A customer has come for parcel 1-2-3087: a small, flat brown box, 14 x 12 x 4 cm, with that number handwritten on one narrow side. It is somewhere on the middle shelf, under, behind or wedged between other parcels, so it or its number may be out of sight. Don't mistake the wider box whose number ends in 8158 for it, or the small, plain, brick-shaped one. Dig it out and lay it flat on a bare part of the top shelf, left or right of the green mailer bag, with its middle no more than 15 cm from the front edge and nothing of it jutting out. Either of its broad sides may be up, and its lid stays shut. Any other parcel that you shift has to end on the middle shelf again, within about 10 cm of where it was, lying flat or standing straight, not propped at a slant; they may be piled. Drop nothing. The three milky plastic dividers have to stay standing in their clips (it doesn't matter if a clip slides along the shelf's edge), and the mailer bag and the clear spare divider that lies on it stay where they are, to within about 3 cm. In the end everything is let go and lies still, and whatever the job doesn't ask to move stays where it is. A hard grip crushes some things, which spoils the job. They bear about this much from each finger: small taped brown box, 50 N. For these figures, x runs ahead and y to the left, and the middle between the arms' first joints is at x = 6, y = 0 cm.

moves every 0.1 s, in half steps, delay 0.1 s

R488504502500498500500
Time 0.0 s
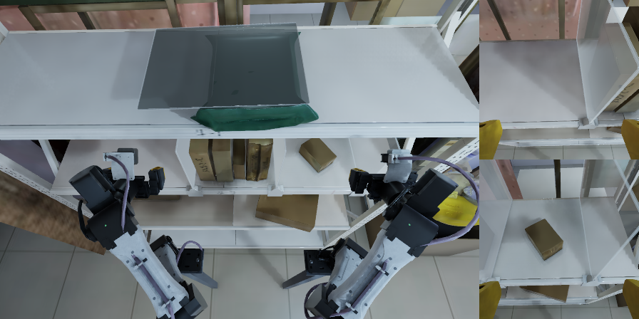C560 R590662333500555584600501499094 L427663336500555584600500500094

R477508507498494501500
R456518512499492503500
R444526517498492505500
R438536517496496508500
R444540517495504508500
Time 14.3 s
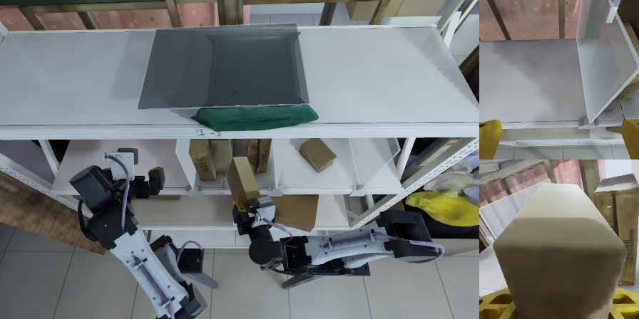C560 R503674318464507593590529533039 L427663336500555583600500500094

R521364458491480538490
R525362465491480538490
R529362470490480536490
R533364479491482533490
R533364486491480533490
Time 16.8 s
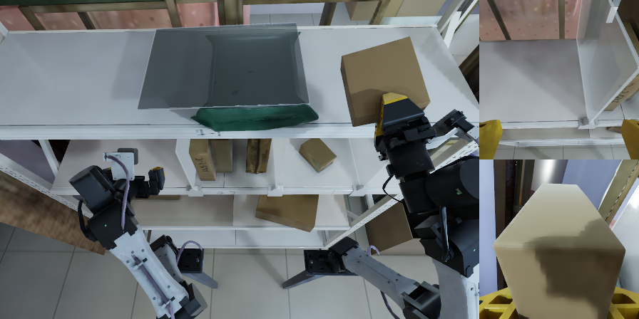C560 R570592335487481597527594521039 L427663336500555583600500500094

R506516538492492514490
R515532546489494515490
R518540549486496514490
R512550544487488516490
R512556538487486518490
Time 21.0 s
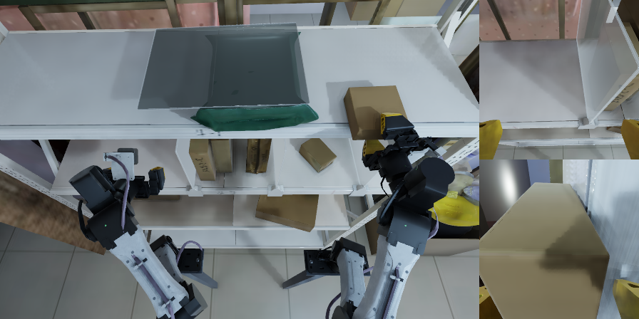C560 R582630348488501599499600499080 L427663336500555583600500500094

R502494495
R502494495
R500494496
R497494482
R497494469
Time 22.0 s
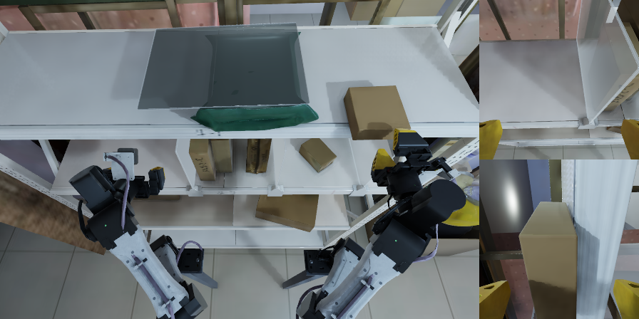C560 R587630336498500600499600500080 L427663336500555583600500500094

R461474487493482498500
R468452501485490495500
R487440511476500494500
R508438522475512490500
R526444531478522487500
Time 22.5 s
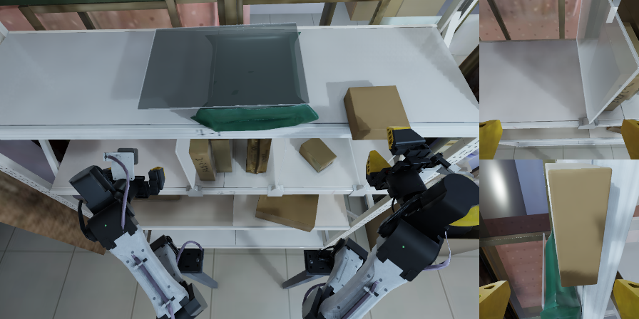C560 R577621334485513598496599487080 L427663336500555583600500500094

R536468544485526489500
R540484556490526491500
R538500563493524494500
R532500567497520497500
R523500566499514498500
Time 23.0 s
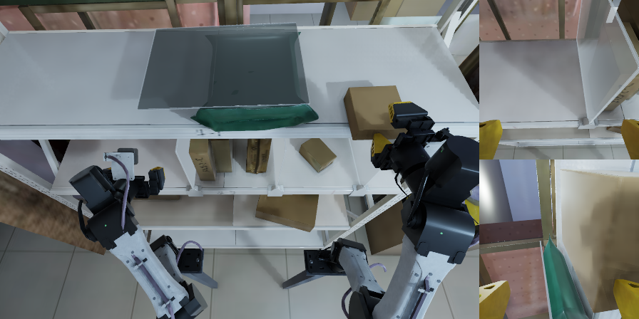C560 R579616343492520598500598480080 L427663336500555583600500500094

R519504568498512501500
R513508568496508501500
R511510569496506500500
R508508557497506499500
R505504543
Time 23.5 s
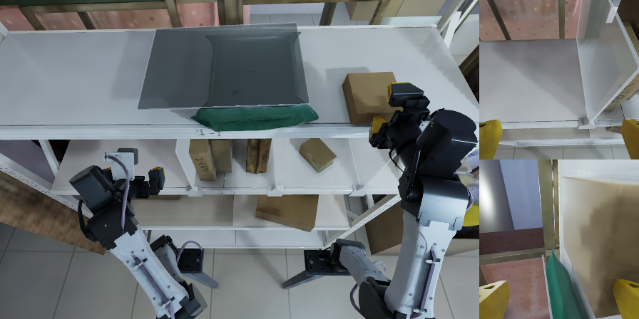C560 R582616356495520598500598480080 L427663336500555583600500500094

R503498507
R501494480
R499490458
R499488447
R498478443
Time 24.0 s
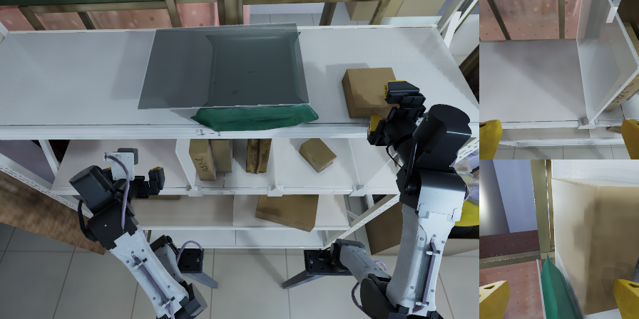C560 R581618354496523597500597476080 L427663336500555583600500500094

R501478451
R499484462
R498492477
R496494482
R497492482
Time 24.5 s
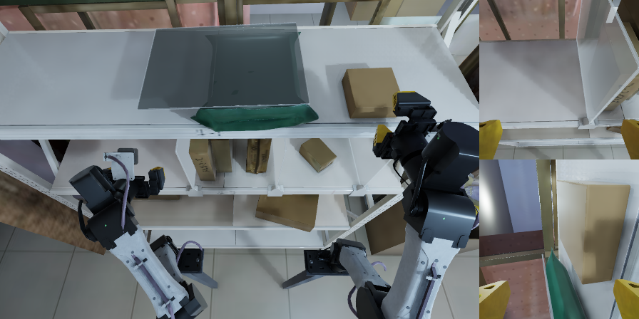C560 R582615346498521598499598479080 L427663336500555583600500500094

R498490477
R497490475
R493490477
R495490481
R495492487
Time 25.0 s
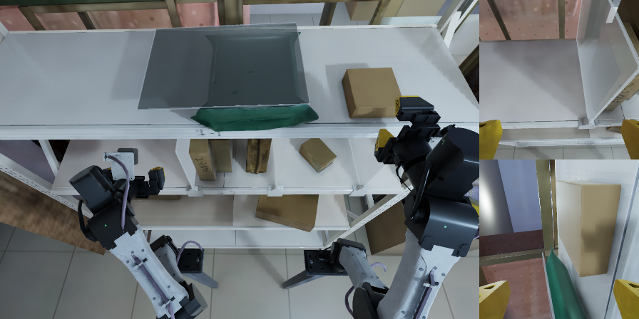C560 R582615343498521598498598479080 L427663336500555583600500500094

R497494493
R495496493
R496496495
R496496495
R496496495
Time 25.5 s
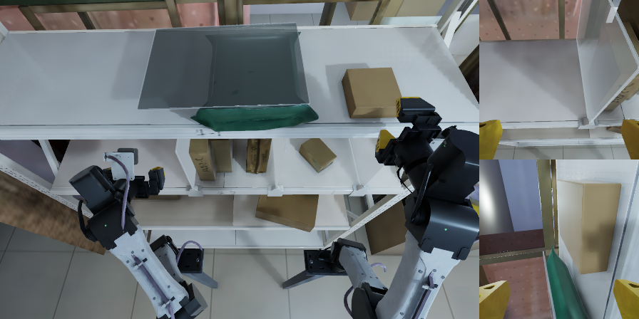C560 R582614342497520598499598479080 L427663336500555583600500500094

R497496497
hold
hold
hold
hold
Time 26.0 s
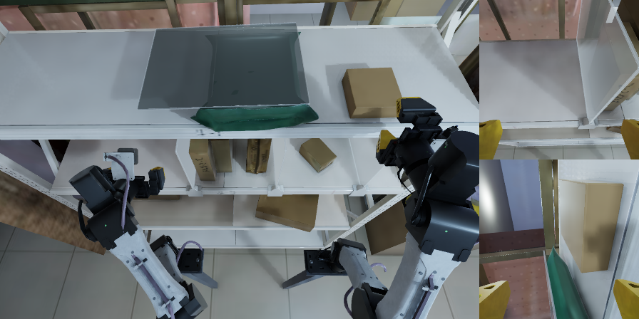C560 R582614342497520598500598480080 L427663336500555583600500500094

hold
hold
hold
hold
hold
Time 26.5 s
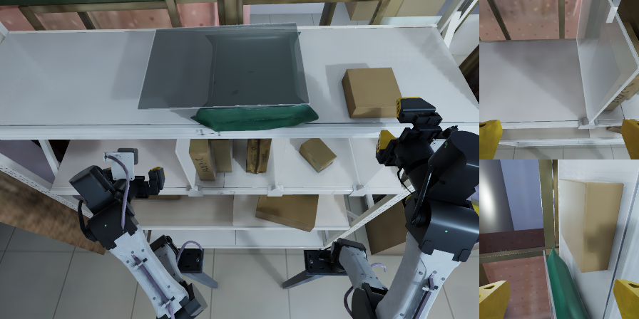C560 R582614342497520598500598480080 L427663336500555583600500500094

hold
hold
hold
hold
hold
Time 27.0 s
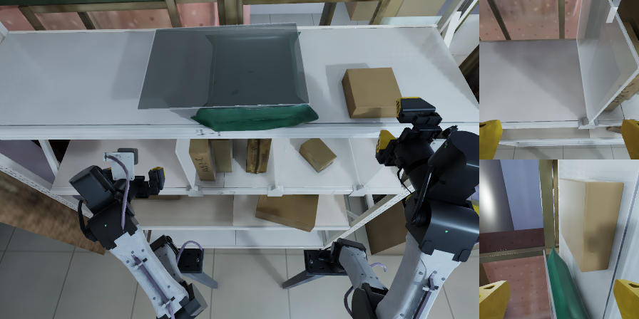C560 R582614342497520598500598480080 L427663336500555583600500500094

done
